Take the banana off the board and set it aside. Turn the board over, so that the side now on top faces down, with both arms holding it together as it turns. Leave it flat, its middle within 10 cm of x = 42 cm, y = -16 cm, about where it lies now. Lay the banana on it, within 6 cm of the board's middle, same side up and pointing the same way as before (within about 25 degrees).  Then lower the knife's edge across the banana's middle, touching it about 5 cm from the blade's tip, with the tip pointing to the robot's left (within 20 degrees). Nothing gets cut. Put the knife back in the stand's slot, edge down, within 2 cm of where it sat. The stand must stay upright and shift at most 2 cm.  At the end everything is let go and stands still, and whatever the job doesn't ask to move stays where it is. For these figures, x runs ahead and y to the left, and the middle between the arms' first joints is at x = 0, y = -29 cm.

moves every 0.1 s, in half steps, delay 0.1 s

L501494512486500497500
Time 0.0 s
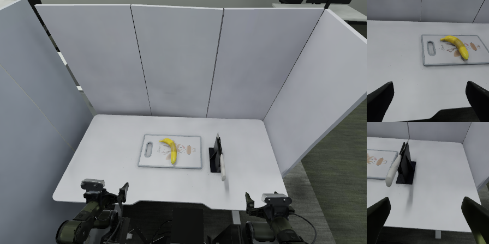C549 R575669303502553585600495501100 L432672316516554582599491486100

L504490526469498492500
L507486542459496491500
L510484549455494491500
L516490561456494495500
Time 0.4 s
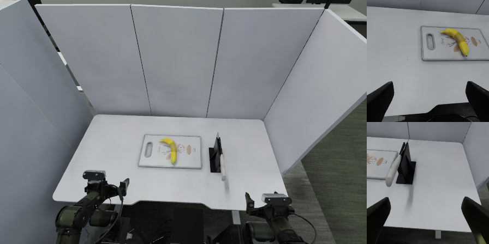C549 R575669303502553585600495501100 L433671320517567572598487489100

L523494571454494495500
L530502576460492499494
L532504580466490502494
L531506572472492504500
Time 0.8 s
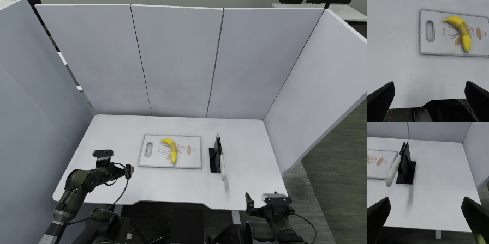C549 R575669303502553585600495501100 L437670331517583552598483496096

L535508572476492504500
L541512571478492506500
L545516573480494505500
L549522571482494507500
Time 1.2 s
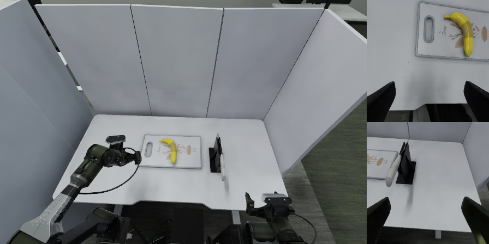C549 R575669303502553585600495501100 L443672343513591540599485502095

L551526569484494507500
L553524566486494507500
L535516546492496505500
L539518541494496504495
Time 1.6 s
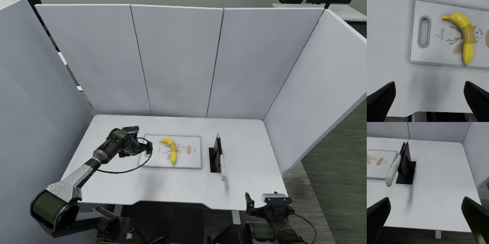C549 R575669303502553585600495501100 L451677354508595531599490505095

L545524545494496504495
L556530554492494507500
L541522537496496504500
L543524535496496504500
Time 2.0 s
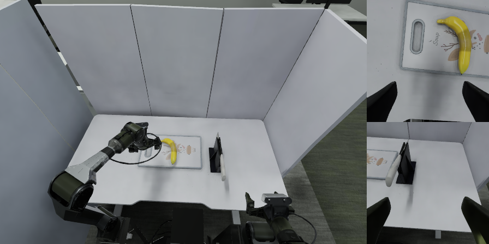C549 R575669303502553585600495501100 L459681362505596527599493508091

L549528539496496504500
L560534548496496504500
L542526531
L544528527498498504500
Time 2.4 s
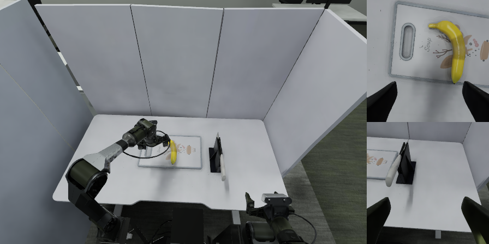C549 R575669303502553585600495501100 L466686368502597525599495509091

L552532530500496504500
L563540538500496504500
L544530527
L544530523500498504495
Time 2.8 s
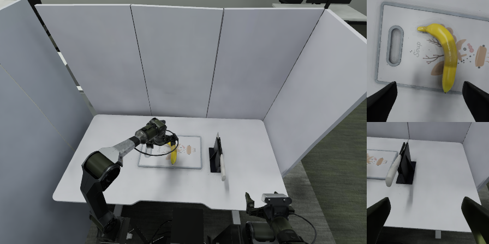C549 R575669303502553585600495501100 L475692373500597524599498511091

L544528523502498504495
L548530521
L541528517
L533524514500496502500
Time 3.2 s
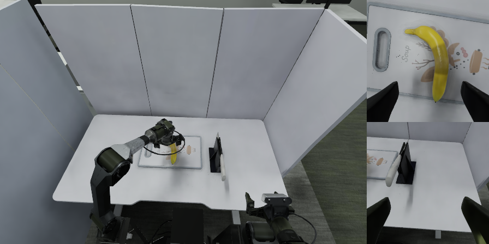C549 R575669303502553585600495501100 L481697376498597524599499511086

L521514511
L517512507
L516510505
L516512505
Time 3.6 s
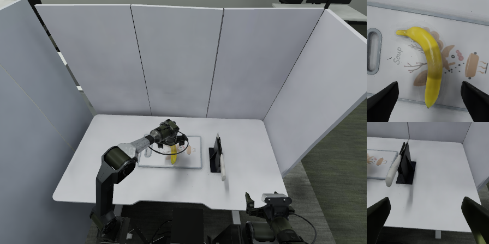C549 R575669303502553585600495501100 L485700378497597524599500512086

L516512505
L516512505
L516510505
L514508503
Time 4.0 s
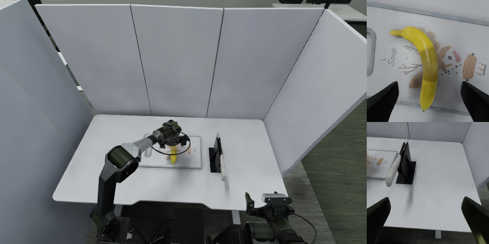C549 R575669303502553585600495501100 L487702379497597524599500512086

L510506501
L506504500
hold
hold
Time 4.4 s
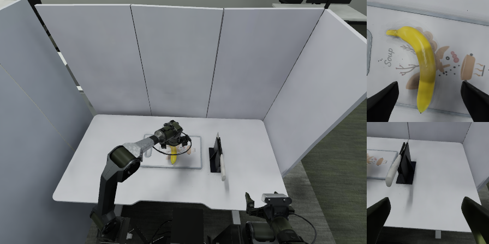C549 R575669303502553585600495501100 L489703379497597524599500513086

hold
L499528510502496502491
L495552520502492502491
L495548518500492502495
L491550517500492500490
L489546517500494500491
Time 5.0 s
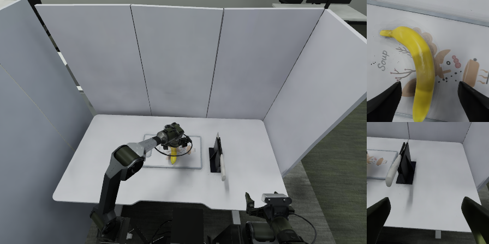C549 R575669303502553585600495501100 L489709381496597525599501515075

L489544519500494500495
L489542515500494502500
L491536511500494500493
L491528511500494500494
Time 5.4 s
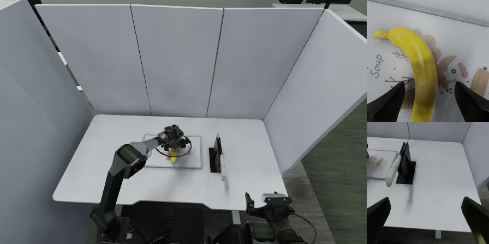C549 R575669303502553585600495501100 L488716384495597525598501518067

L491524509
L490522507
L492522507
L493520509500496500500
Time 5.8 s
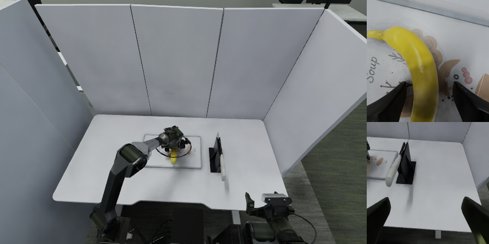C549 R575669303502553585600495501100 L488719385495597525598500519063

L492518507
L492512505500496500461
L492506505500498500461
L494504502500498500476
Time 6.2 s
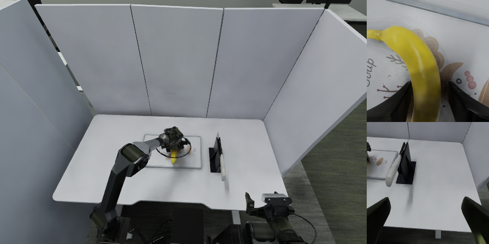C549 R575669303502553585600495501100 L488721385494597525598500520042

L494504502500498500490
L494504502500498500491
L494504502500498500492
L494504500500498500492
L494504500
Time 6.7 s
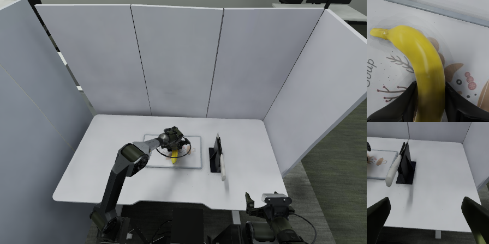C549 R575669303502553585600495501100 L488721386495597525598500521033

L496504500
L496504498
L496502498
L496502498
L496502498
L498502498
L498502498
L498502498
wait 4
R487488515501496510500 L474484496
R474478530503492520500 L451464493
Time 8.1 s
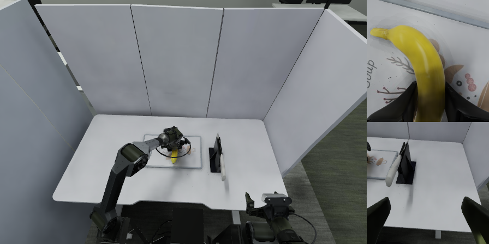C549 R575669303502554584600495501100 L487721386495597525598500522033

R465468543506492528500 L435450493
R459460549506492532500 L436440497
R457456549506492534500 L438438496504504496490
R457458547506492534500 L442444496504504496490
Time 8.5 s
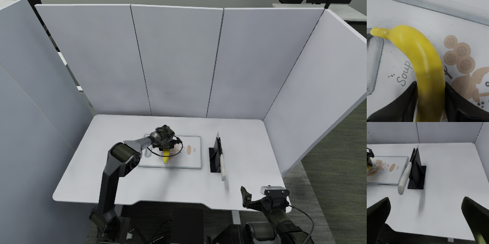C549 R569666309490553584599509506100 L474717384491597523597503523033

R457460547504494534500 L438456496504504496490
R457462547504494534500 L436466497506504494490
R457462545502494532500 L434470499508504493490
R457462545502496532494 L434474503508504493490
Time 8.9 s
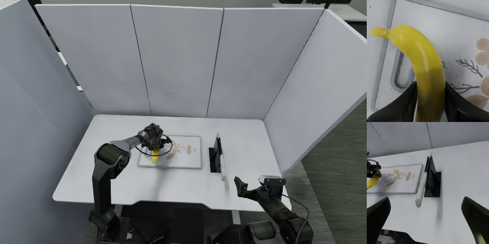C549 R562661316477550584596526510100 L460713382491597521597504522033

R457464543500498534494 L434476503508504493490
R457466543500498534500 L432476503508504493490
R470474530500498524500 L460476507510502493490
R468474532500500522500 L461476509510502493490
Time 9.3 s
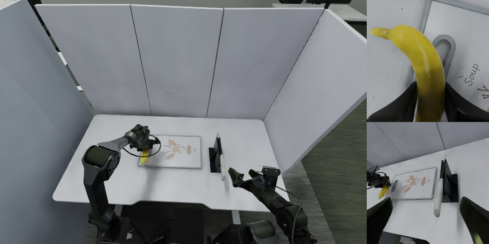C549 R555657323467546582590543512094 L446713380491598520597504523033

R464476535498500526500 L452478507510504493490
R459472541498500530500 L438478506508504495490
R472478532499502520500 L457478509508504495490
R474478532499502520500 L457478509510504495490
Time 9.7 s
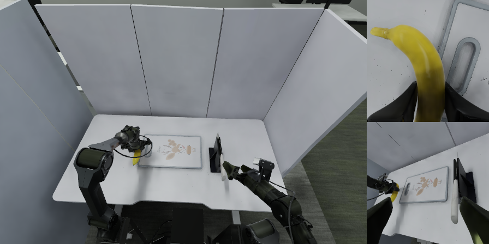C549 R549655327459543580582556512094 L435712378492598520597503523033

R468480534498502524500 L448478508510504495490
R461480541496502528500 L436478509510504495490
R470480530498502522500 L455478511510502497490
R468482530496504522500 L455482511510504497490
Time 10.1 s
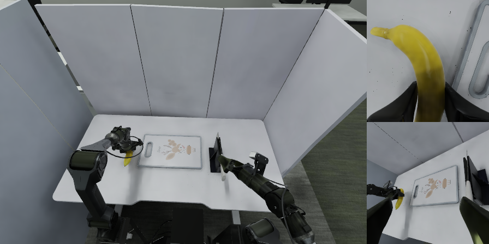C549 R544654332454541579575566510094 L424712377493598520597502523033

R462484535494504527500 L447486512510504497490
R457484541492504529500 L437488511510504497490
R455486543492504529494 L433500511512502497490
R451488544490506533494 L433512511512504499490
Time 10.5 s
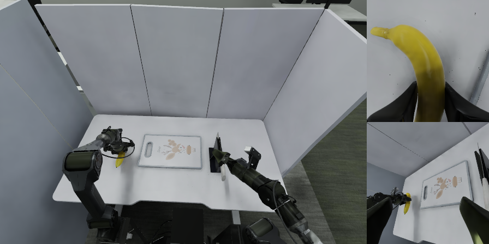C549 R537653337450539577565575505093 L413713375494598520597501523033

R453490540490506531500 L439518512510504499490
R449496542488508533500 L447528514508504499490
R449498540488508531500 L457530513508502499490
R453500538488508529500 L465528515508502499490
